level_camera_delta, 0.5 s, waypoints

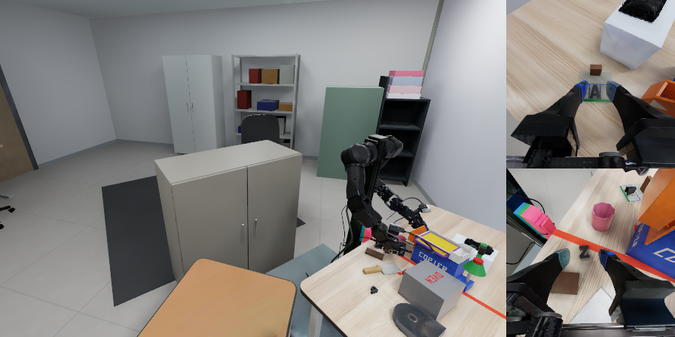R 662 787 924, 45 57 69, 83 1 -55, 47. L 914 778 1040, 77 57 -30, -35 -1 -94, 31. Camera 843, 0 39 92, 100 0 0

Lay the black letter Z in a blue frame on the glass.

R502512503500490500501 L500500500500500500501
